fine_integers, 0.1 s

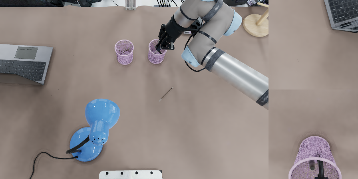R 649 -139 107, -6 37 -93, -99 -15 0, 12. L 415 810 227, 0 9 -100, -33 -94 -8, 87. Camera 188 -15 796, 34 -1 -94, -1 -100 1
64869,-13908,10745,-21682,18632,4278,1190,41514,80950,22676,-30122,5110,185,8692

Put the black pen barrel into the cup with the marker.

64697,-13796,10131,-21700,18666,4288,3,41513,80952,22677,-30122,5109,185,8760
